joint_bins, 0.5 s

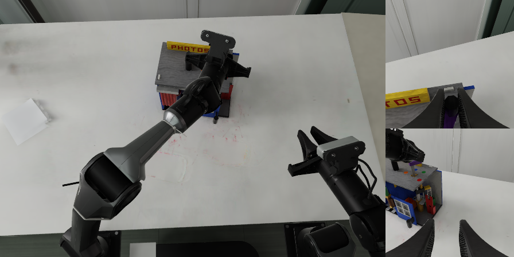R joints 17 32 -35 -2 30 3, 223 -231 304, 89 25 -38, 27 -96 -1, 25. L joints -47 117 -102 46 31 -58, 477 -62 252, 82 -28 -50, -32 -95 0, 12. Camera 4 38 957, 35 -2 -94, -3 -100 1

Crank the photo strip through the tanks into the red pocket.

128 128 128 128 128 128 64 126 128 129 130 129 125 0
